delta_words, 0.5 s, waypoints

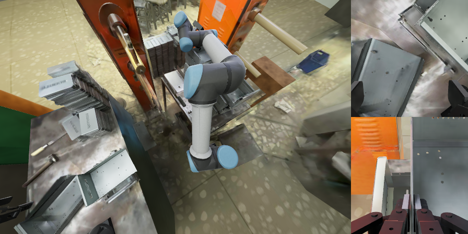R 190 534 815, 58 76 30, 48 -1 -88, 3. L -595 466 -166, 1 100 1, 99 -1 -16, 85. Camera 792, 0 93 37, 100 0 0

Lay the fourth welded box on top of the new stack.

R right 1 down 14 tipaway 0 close 3 L right 0 open 1
